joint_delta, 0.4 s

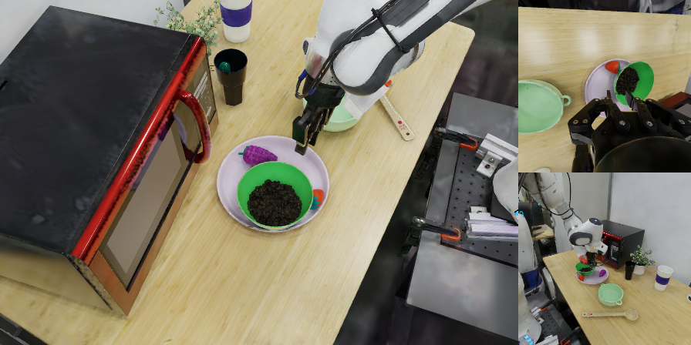R joints 5 1 5 -147 36 152 -6, 459 119 134, 7 31 -95, 26 91 31, 38. Camera 339 714 972, 19 -50 -84, -94 -35 0

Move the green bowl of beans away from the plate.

R507533504512538529467501
